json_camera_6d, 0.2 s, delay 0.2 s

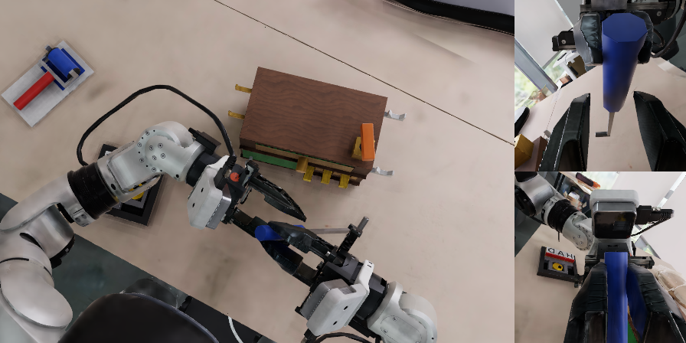R 19 71 651, -84 -53 11, 47 -81 -35, 16. L 36 64 688, 83 55 -11, -48 80 35, 31. Camera 832, 0 -19 -98
{"right": {"position": [0.019, 0.071, 0.651], "rotation": [-0.270, 0.243, -0.932, 0.468, -0.812, -0.347], "gripper": 0.016}, "left": {"position": [0.036, 0.064, 0.688], "rotation": [-0.276, 0.234, -0.932, -0.483, 0.805, 0.346], "gripper": 0.031}}

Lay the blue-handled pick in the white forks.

{"right": {"position": [0.019, 0.071, 0.651], "rotation": [-0.269, 0.243, -0.932, 0.468, -0.813, -0.347], "gripper": 0.000}, "left": {"position": [0.041, 0.068, 0.687], "rotation": [-0.277, 0.239, -0.931, -0.488, 0.800, 0.350], "gripper": 0.030}}
